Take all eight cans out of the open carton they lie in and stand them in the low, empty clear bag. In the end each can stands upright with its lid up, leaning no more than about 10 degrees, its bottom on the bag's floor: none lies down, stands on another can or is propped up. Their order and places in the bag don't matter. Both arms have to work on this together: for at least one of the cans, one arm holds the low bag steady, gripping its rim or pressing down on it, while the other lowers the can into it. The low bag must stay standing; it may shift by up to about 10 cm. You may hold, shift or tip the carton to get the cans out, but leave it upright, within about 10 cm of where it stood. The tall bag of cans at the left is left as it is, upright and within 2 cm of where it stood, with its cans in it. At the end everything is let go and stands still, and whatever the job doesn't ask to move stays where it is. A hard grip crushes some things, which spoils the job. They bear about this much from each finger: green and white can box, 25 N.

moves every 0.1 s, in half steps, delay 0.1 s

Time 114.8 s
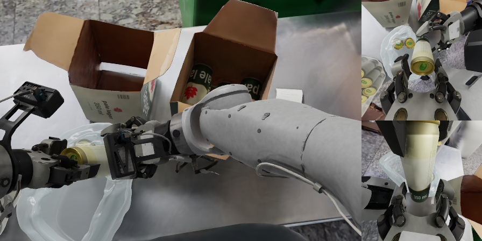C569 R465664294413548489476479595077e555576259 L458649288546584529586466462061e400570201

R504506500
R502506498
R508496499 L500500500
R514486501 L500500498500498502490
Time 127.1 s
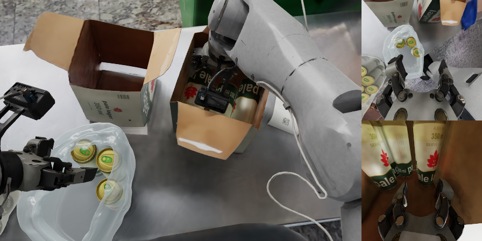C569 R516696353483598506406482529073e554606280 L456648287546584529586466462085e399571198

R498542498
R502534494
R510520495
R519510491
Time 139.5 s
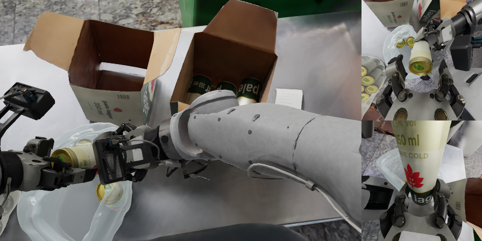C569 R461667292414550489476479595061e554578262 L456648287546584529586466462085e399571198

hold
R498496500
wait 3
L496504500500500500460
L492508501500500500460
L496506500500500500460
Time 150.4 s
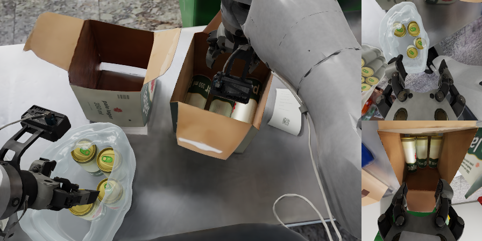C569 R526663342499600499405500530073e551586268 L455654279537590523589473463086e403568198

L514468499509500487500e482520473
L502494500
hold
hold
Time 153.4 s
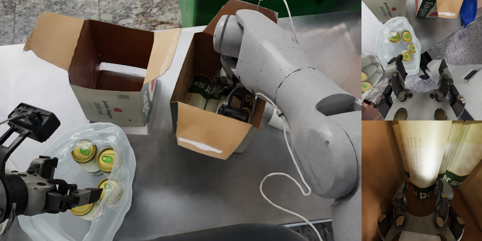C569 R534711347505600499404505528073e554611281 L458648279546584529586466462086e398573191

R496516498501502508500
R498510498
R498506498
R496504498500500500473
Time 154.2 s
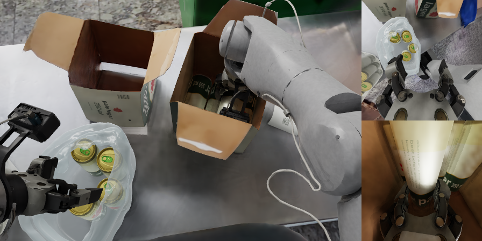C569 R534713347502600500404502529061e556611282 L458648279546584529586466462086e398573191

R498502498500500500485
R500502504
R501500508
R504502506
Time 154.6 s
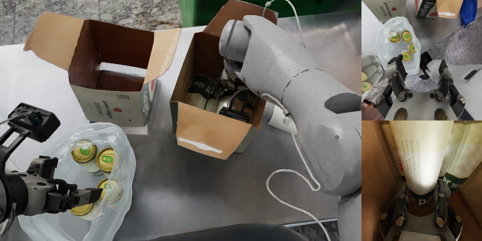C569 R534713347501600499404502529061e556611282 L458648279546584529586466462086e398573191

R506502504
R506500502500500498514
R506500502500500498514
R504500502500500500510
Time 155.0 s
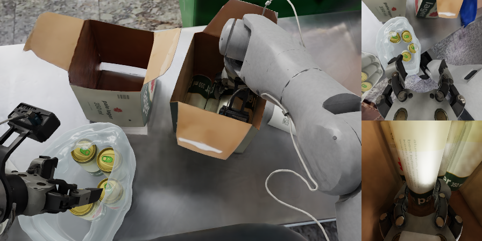C569 R534713348502600500404502529068e555612282 L458648279546584529586466462086e398573191

hold
hold
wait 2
R498500496
R497500490
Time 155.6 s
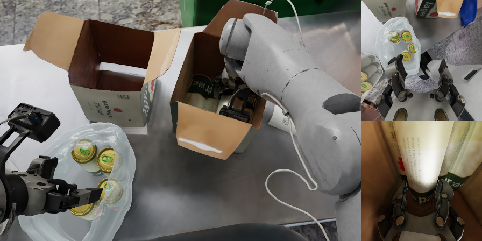C569 R534713348502600500404502529073e555612282 L458648279546584529586466462086e398573191

R497500492
R496500496
R498500500500500500460
R498500500500500500460
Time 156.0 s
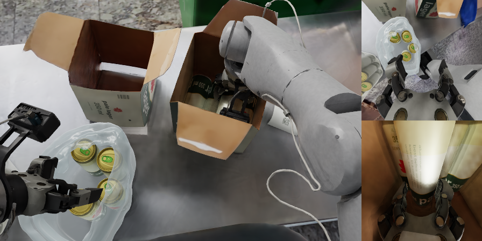C569 R534713347502600500404502529067e556611282 L458648279546584529586466462086e398573191

R500500498500500498471
R502500498500500498472
R500502498500500500472
R500498498
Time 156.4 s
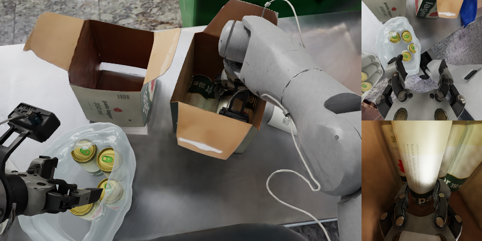C569 R534713347502600500404502529061e555611282 L458648279546584529586466462086e398573191

R500494498
R502492500
R502488502
R500484502
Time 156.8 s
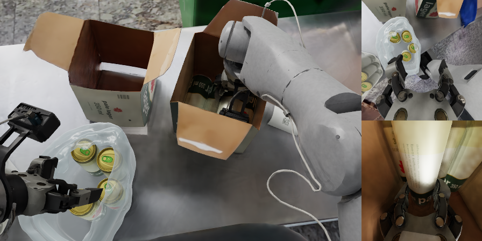C569 R534713346502600499404502529061e556610282 L458648279546584529586466462086e398573191

R500482504
R498478504
R498476504
R498470506
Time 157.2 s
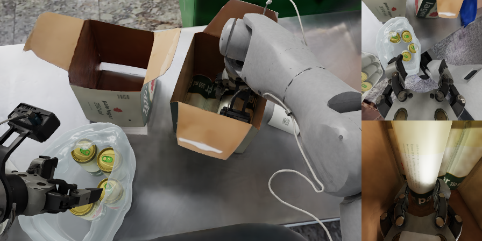C569 R534710346502600499404502529061e556608281 L458648279546584529586466462086e398573191

R498464504
R498454506
R496448506
R495446508
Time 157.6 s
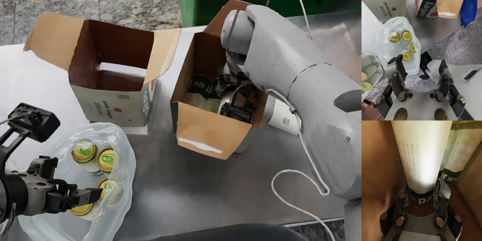C569 R534704346502600499404502529061e556605280 L458648279546584529586466462086e398573191

R494446506e509476493
R496446506e511476491
R492444505
R494444506502500504490
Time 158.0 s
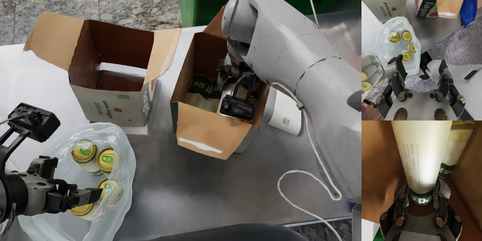C569 R534694346502600499404503529061e557600278 L458648279546584529586466462086e398573191

R493444508
R495444508
R495444508
R493444508
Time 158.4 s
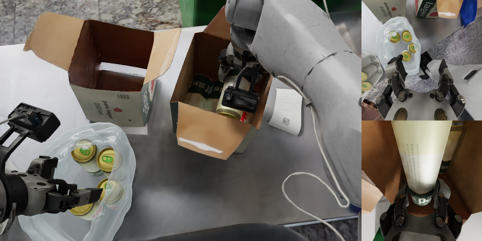C569 R533685346501600498404501529061e557596276 L458648279546584529586466462086e398573191

R493444508
R493444508
R494444506
R494444506504500502490
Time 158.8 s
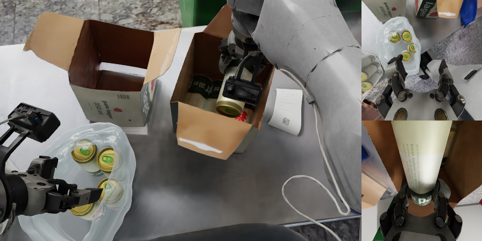C569 R532674346501600498404501529061e556593274 L458648279546584529586466462086e398573191

R494444506
R494442506
R494442506
R496464506
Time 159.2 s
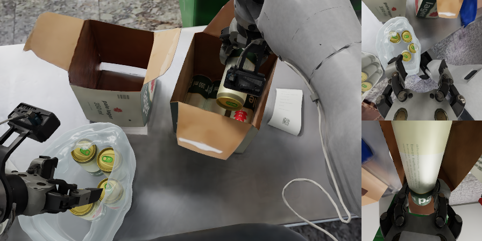C569 R532665346500600499404501529061e556591273 L458648279546584529586466462086e398573191

R496484506
R496494502
R496494502
R498494502
R498494502
R498494502
R498496502
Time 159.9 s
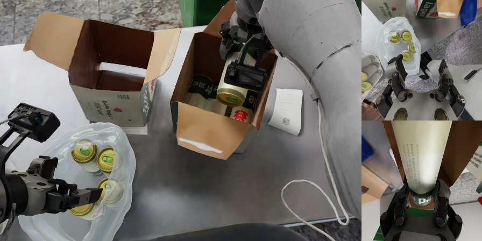C569 R532662347500600500404500529061e555590272 L458648279546584529586466462086e398573191

hold
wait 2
R477494482495506510490
R456490465489514517490
R449488458487518519490
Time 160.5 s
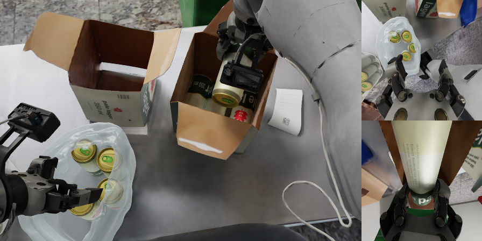C569 R528661345496600498405497532061e555589272 L458648279546584529586466462086e398573191

R451488459489518519490
R451488459489516519490
R451486459487516519490
R451488459487516521490
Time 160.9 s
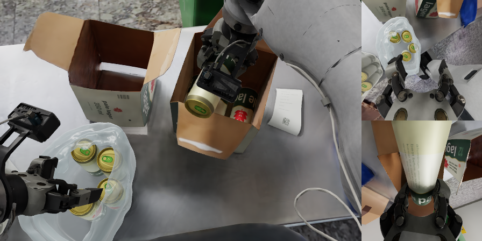C569 R516659335479597489412487546061e558585269 L458648279546584529586466462086e398573191

R451488459489516521490
R451490459487518519490e499476480
R451492457487518519490e490476477
R457498459489518517490
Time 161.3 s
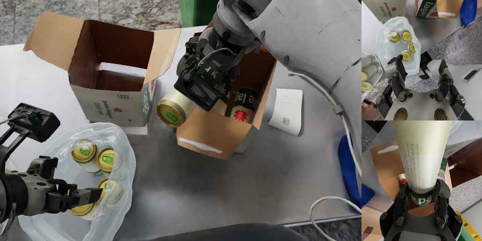C569 R506657328464592485421479557061e560582267 L458648279546584529586466462086e398573191

R455500457487518519490
R453500457485518521490
R451502457485518521490e485482479
R451504457485518521490e480482477
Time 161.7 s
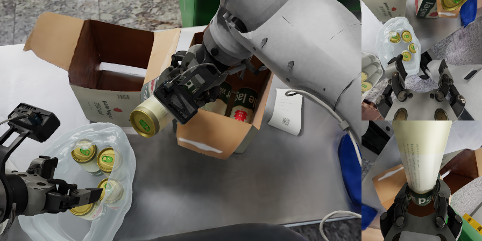C569 R495656319449584482433474570061e560578263 L458648279546584529586466462086e398573191

R455512457487518517490
R455512457485518519490
R453510455485518519490
R451510457485518521490
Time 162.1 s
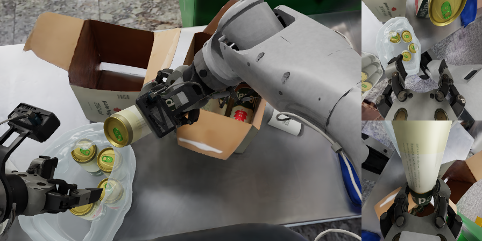C569 R485657311434573482448472581061e557575259 L458648279546584529586466462086e398573191

R451510453485518521490
R451512455485520521490
R451510453485518521490e510500503
R455514451485516517490e514502507
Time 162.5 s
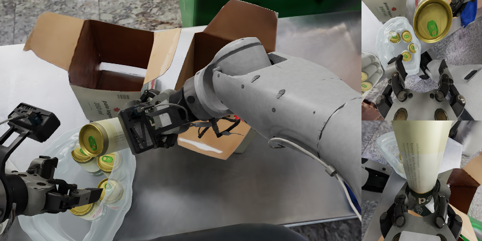C569 R473660302420558487466474590061e556574258 L458648279546584529586466462086e398573191

R457512449485514517490
R469516450489508511490
R479518452494504506490
R485516461496502504490
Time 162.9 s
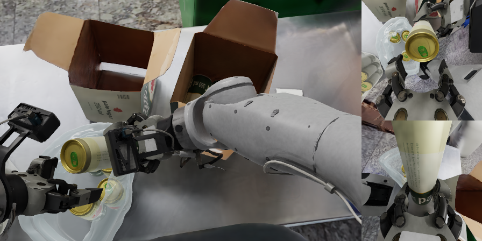C569 R466662294414550489475477594061e557574258 L458648279546584529586466462086e398573191

R492508477e506502504
R495508482e508502505
R495508482
R495508480
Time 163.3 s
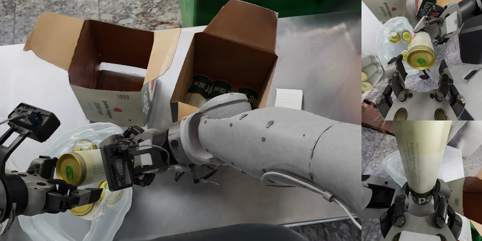C569 R465664289414549489476478594061e557574258 L458648279546584529586466462086e398573191

R497508484
R497506484
R497506486
R495504486
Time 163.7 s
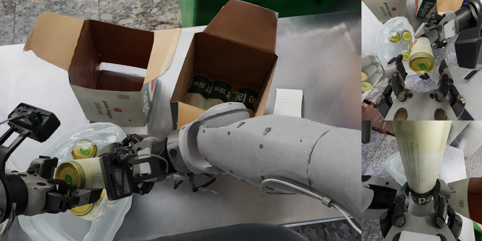C569 R464665286414549489476478594061e556574258 L458648279546584529586466462086e398573191

R497506486
R497504490
R498502496
hold
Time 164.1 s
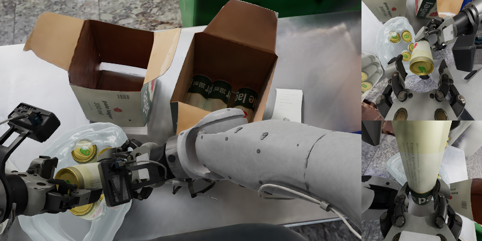C569 R464666284414550489475478594061e556574258 L458648279546584529586466462086e398573191

hold
hold
L498502500500500500460
L496502502502500500460
L498502502502500500460
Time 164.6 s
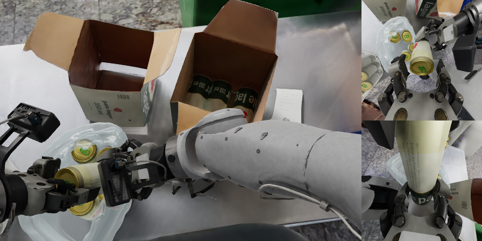C569 R464666284414549489476478594061e556574258 L458648279545584529586467462067e398573191

L500500500500500500472
L500500500500500500472
L500500500500500500472
R500498498500500500518
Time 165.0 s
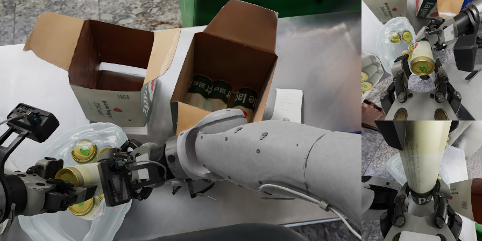C569 R464666284414549489476478595061e556574258 L458648279545584530586467462061e397573191

R500498498500500500518
R500500500500500500514
R502504500
hold
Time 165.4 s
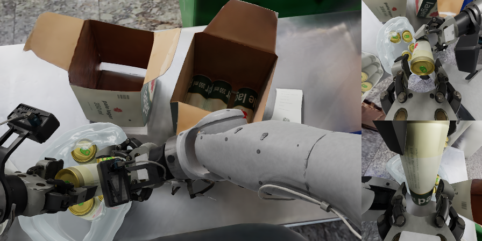C569 R463666284413549489476478595077e556574257 L458648279545584530586467462061e397573191

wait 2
R508494501 L499500492500498500490
R514484501 L497500484498496502490
R516478505 L498502478492488505490
R516478505 L495504480485482511490
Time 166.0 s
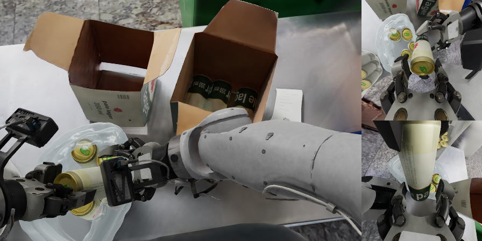C569 R465664284414549489476479595077e557573256 L457649277544585529588467466061e398573189

R518478503 L497504480483480517490
R518478503 L497504480483476517490
R516478505 L498506478481476517490
R516478505 L496506478481476517490
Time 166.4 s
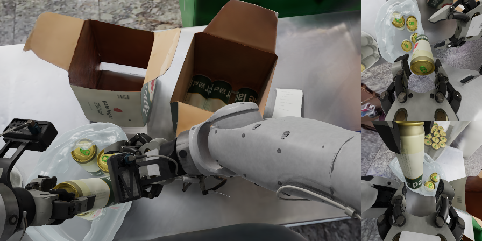C569 R468660285414549489476479595077e561571254 L456650272530592524595473485061e406567189

R518484507502498498482e524494496 L495506480481476519490
R517488511504496494482e522498498 L495506480481476519490
R515492517506494494489 L495506482481476517490
R515494521506494494500 L495506482481476517490
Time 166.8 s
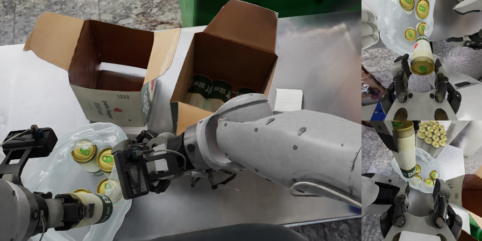C569 R472658286415552488473478594060e564570253 L455651268514598514599485507061e416560192

R516498523507494492500 L497508484483478515490
R516500523507492490500 L497510486485480513490
R516502523507492490500 L497514488489482509490
R516502523507494492500 L499516492491484507490
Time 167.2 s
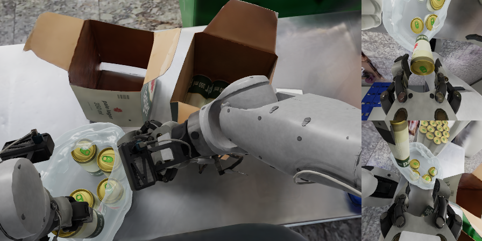C569 R475658290419557486467476591060e565570253 L454653264503600503597496525061e425557196

R517502521507494492500 L498520494494484504490
R517502521507492492500 L500524496498486502490
R517502521507492490500e511508511 L498526496498488502490
R516502523507494490500e511508513 L498528496498488502490
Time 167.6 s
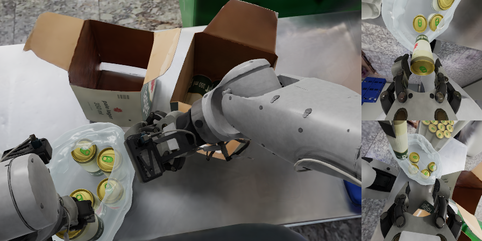C569 R479659294424563484460474588060e565570254 L455657264501600501594499535061e428556199

R515498521506492494500 L498526498500486502490
R515500521507492492500 L498526496498488500490
R515498521505494492500 L498526496498488500490
R516500523505492492500 L496528496498486502490e523496514
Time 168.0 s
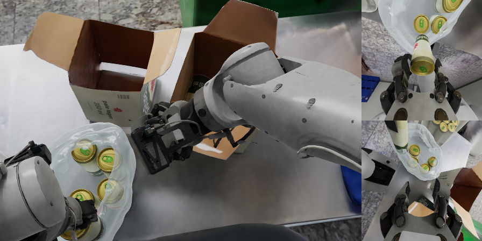C569 R483659298430569482453473584060e566572256 L455663264501600501589499545061e430555202

R516502523507492492500 L496528496498488502490e527494514
R516502523507494492500 L496528498500488502490
R517500521507494492500 L498526498500488500490
R517500521507492490500 L498526496498488500490
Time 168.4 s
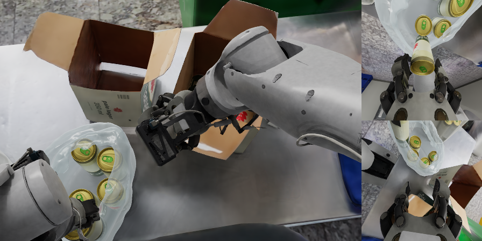C569 R486659302434573482448473581060e566573258 L454668264500600501585499552061e433555205

R515500521507492490500 L498528496498488500490
R515502521507492492500 L498528496498490500490
R515502519505492492500 L498526496
R515500521505492492500 L498526496498496502490
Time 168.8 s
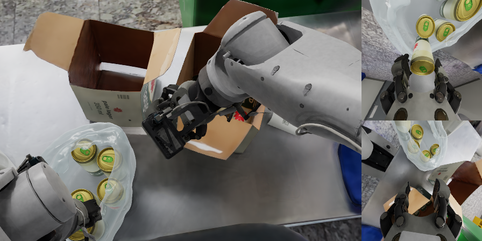C569 R490660306441578481441474576060e566574259 L454673264501600501581499558061e434555209

R515500521507492492500e482502501 L498528496
R515500521507494492500e476500498 L500528496
R517502521507494490500 L500526496
R517500521507492490500 L500526496
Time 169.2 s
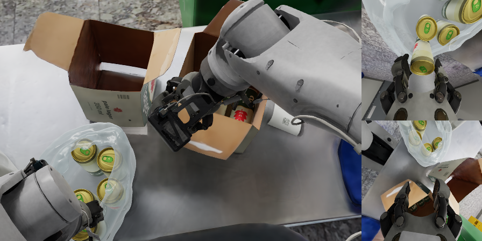C569 R494660310446582481436474572060e563575260 L454678264500600500580500560061e436556213

R517502521507492490500 L500528496
R515502521507492492500e474504500 L498528496
R513502521507492492500e468502498 L498526496
R518504523507492488500 L498526496
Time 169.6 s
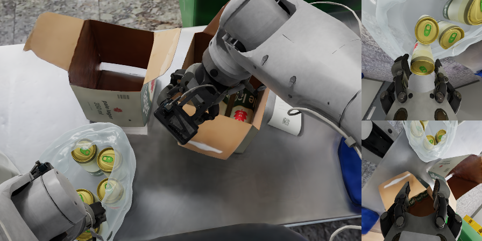C569 R497660314452586482430475567060e561576261 L454683264500600500580500560061e436557218

R517502521507492490500 L498528496
R517502521507492490500 L498528494
R517502521505492490500e470506500 L498526494
R515502521505494492500e466506498 L498526494
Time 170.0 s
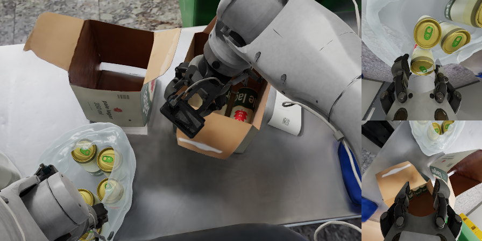C569 R501661318459590483425478562060e558577261 L454688264500600500580500560061e437558224

R519506521509492489500 L500528496
R519504521507492490500 L500528496
R515502521507492492500 L498522496
R517502521507492490500 L498516498
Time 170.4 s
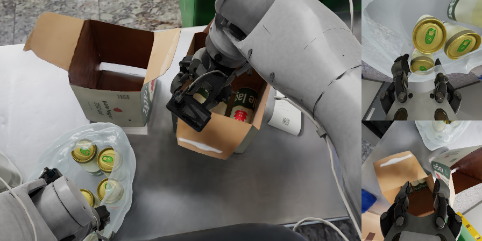C569 R505661322466593485420480557060e553578262 L454694263500600500580500560061e438560229

R517502519507492490500e480508503 L498510498
R515502521507492490500 L500506498
R517504521507492490500 L500502500500500500514
R515502521505492492500 L500502500500502500508
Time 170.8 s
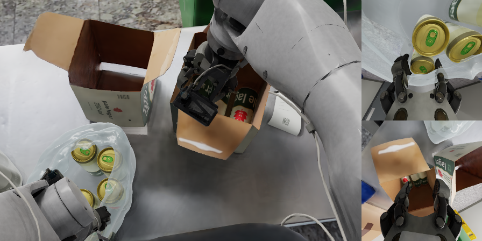C569 R508662327473596488415483550060e550580263 L454695263500600500580500560062e438561230

R517502521505494490500 L500490500500502500506
R517502521507492490500 L500480498
R517502521507492490500 L500472500
R519502521507492490500 L500470500
